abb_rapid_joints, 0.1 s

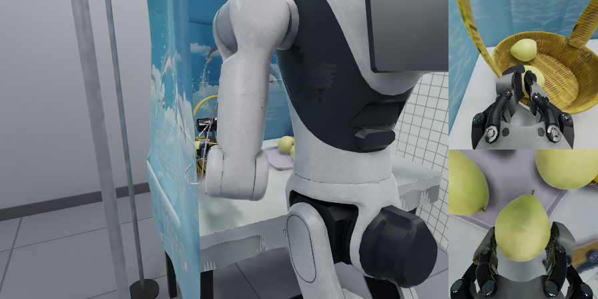R joints -12 -17 -16 -104 -21 9 38, 397 -340 54, 37 10 -93, 53 -84 12, 80. L joints 101 -78 -70 -97 81 15 7, 437 177 108, 98 -10 -15, -10 -99 -1, 0. Camera -563 546 507, 85 -38 -35, -41 -91 0
T_ROB_R: MoveAbsJ [-12.0,-17.2,-16.3,-103.7,-20.6,8.9,37.6], vmax, fine, tool0;
T_ROB_R: g_MoveTo 80.2;
T_ROB_L: MoveAbsJ [100.7,-78.2,-69.9,-97.0,80.9,15.0,7.3], vmax, fine, tool0;
T_ROB_L: g_MoveTo 0.0;

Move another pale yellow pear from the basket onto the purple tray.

T_ROB_R: MoveAbsJ [-12.6,-17.9,-16.5,-103.0,-20.7,9.1,36.7], vmax, fine, tool0;
T_ROB_R: g_MoveTo 39.0;
T_ROB_L: MoveAbsJ [100.7,-78.2,-69.9,-96.9,80.8,15.0,7.1], vmax, fine, tool0;
